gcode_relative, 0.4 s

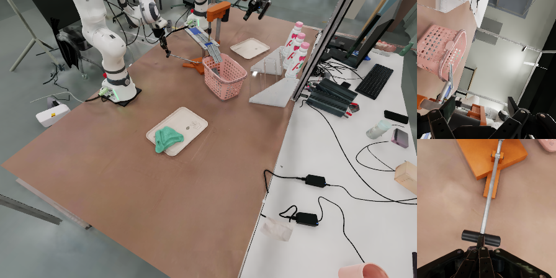R 46 -96 99, 27 9 -96, 51 -86 6, 0. L 499 207 353, 1 -100 0, 34 1 94, 88. Camera 845 -1154 858, -22 54 -81, 90 44 5

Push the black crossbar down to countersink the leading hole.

T1 G91 G1 X-0.4 Y-0.2 Z-6.2 A0.0 B0.0 C0.0 S0.0
